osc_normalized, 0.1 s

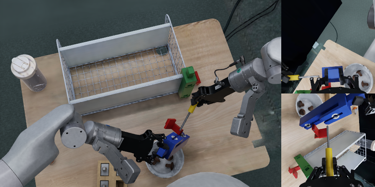R 343 -149 287, 2 60 -80, 22 78 58, 15. L 239 -14 275, -34 -80 -49, -59 59 -56, 22. Camera 110 77 1217, 30 -8 -95, -25 -97 0

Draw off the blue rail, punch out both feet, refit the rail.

[0.000, 0.000, 0.000, 0.000, 0.000, 0.000, 1.00, -0.032, 0.056, 0.093, 0.000, 0.000, 0.000, 1.00]
